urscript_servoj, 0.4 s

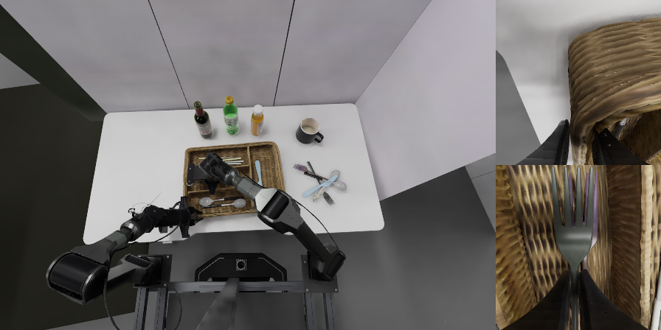R joints 51 141 -118 1 66 -39, 323 93 47, 5 12 -99, 100 -2 4, 6. L joints -21 81 -19 -68 28 -52, 175 140 68, 15 -52 -84, 99 7 13, 17. Camera 29 -39 1012, 35 -1 -94, -2 -100 1
servoj([0.8977, 2.4630, -2.0562, 0.0123, 1.1534, -0.6812]) # right
rq_move(239) # right
servoj([-0.3747, 1.4067, -0.3394, -1.1809, 0.4907, -0.8994]) # left
rq_move(211) # left

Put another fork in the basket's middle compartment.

servoj([0.8949, 2.4771, -2.0403, 0.0127, 1.1241, -0.6762]) # right
rq_move(255) # right
rq_move(236) # left
